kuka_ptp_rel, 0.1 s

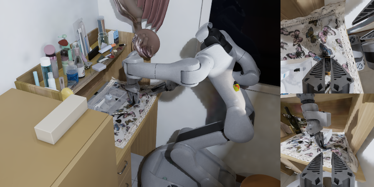R joints -113 3 4 -156 -9 -32 22, 346 -182 91, 82 21 -53, 25 -97 -1, 37. L joints -34 6 105 -80 -35 53 -49, 456 -104 26, -3 -13 -99, -97 24 0, 21. Camera -124 1236 1090, 31 -77 -56, -93 -37 0

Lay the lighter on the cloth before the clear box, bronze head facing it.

R: GRIP(38.4)
L: PTP_REL {A1 -0.56, A2 0.12, A3 -0.21, A4 -0.38, A5 -0.20, A6 0.32, A7 -0.32}
L: GRIP(17.1)
